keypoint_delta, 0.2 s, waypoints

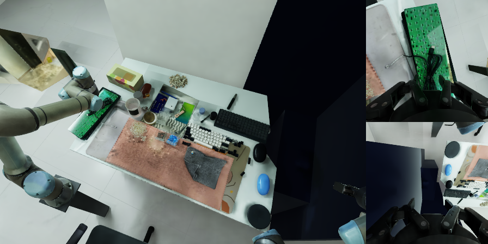R 619 866 179, 19 88 44, -94 4 33, 88. L -532 1235 778, 0 100 0, -72 -1 69, 63. Camera 1307, 0 88 47, 100 0 0

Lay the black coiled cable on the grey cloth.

L500507500503500497497499503
